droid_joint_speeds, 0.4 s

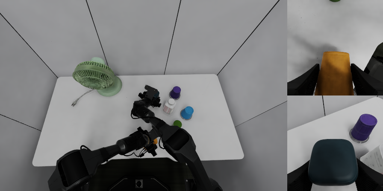R joints 39 139 -105 -58 60 102, 503 -99 86, 65 -42 -64, -53 -85 2, 60. L joints -59 116 -73 2 33 1, 235 -70 55, 16 -28 -95, -86 -50 1, 60. Camera 79 -19 885, 47 -2 -88, -1 -100 2

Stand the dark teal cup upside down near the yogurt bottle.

[0.01, 0.05, 0.00, -0.03, -0.01, 0.06, 0.43, 0.00, 0.04, 0.02, 0.00, -0.06, -0.01, 0.42]
